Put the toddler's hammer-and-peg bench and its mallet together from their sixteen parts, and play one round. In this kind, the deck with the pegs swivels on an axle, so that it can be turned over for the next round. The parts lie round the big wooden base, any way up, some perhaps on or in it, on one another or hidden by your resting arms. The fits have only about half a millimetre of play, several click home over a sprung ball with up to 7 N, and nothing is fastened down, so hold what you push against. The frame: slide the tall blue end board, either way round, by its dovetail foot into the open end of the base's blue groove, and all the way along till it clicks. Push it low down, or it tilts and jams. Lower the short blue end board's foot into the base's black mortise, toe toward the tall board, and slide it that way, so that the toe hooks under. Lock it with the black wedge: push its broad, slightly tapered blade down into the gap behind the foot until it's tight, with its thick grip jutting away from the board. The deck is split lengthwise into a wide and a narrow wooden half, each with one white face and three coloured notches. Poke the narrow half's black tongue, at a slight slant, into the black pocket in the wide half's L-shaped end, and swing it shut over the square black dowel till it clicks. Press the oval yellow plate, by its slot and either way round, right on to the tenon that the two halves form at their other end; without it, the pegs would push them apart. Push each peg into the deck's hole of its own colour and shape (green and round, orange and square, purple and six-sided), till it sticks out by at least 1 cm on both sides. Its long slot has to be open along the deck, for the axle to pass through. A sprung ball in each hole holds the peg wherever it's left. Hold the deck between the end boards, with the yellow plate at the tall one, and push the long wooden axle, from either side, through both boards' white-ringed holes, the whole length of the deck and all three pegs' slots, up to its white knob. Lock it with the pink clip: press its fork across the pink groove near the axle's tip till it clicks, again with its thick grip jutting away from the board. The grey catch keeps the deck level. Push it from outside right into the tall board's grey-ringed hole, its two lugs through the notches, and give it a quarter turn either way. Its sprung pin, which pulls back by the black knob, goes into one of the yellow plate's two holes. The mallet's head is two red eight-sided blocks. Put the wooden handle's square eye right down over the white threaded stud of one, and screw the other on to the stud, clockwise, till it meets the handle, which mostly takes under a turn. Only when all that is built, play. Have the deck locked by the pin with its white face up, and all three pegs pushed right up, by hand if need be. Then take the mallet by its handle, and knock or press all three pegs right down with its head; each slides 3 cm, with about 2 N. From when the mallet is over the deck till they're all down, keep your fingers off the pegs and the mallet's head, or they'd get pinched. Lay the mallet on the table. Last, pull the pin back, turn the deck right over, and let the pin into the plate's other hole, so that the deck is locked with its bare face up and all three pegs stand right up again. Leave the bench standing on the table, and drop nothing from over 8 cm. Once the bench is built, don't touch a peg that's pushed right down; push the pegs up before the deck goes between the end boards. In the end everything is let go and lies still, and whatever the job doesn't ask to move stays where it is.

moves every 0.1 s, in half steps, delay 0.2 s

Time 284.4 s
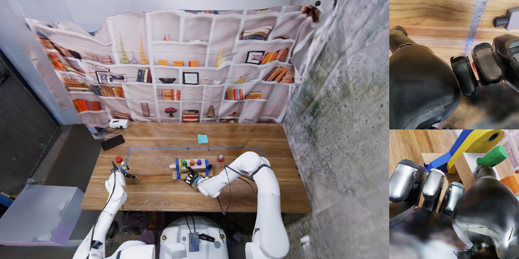C553 R490803400456511589498401511027e565690346 L395808389524597496428521566091e391749270

L433510488492484507500
L458506493494490503500
L468506496496494503500
L468506496496494503500
L467506493495492504500
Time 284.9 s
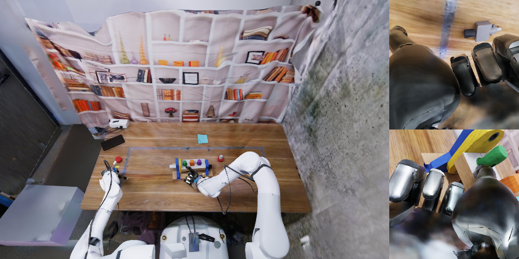C553 R490803400456511589498401511027e565690346 L382810387521597493420521557091e390746272

L472502496496494503500
L480504495496496503500
L481504496497496501500
L485502498497496501500
L485502498
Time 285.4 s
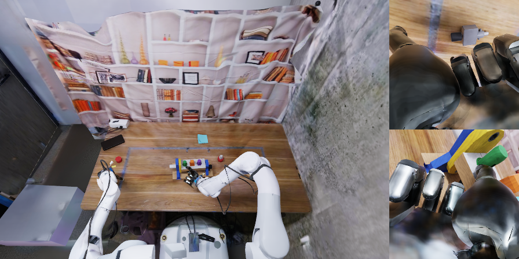C553 R490803400456511589498401511027e565690346 L376811386519598491417521552091e389746273

L485502498499496502500
L486502497
L491500500
hold
hold
